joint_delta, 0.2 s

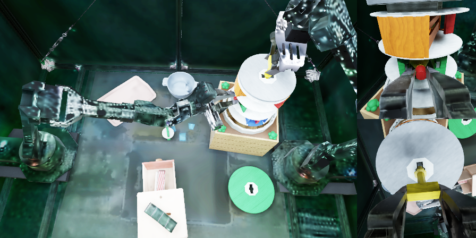R joints -39 -7 -28 2 126 147, 157 -249 422, -1 -1 -100, -100 6 1, 42. L joints 9 27 -3 -29 -28 27, 136 -182 275, 34 -94 0, -94 -34 -1, 16. Camera -232 -27 927, 41 2 -91, 5 -100 1

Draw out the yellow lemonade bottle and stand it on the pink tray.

R500500500500500500458 L496491508494503506484
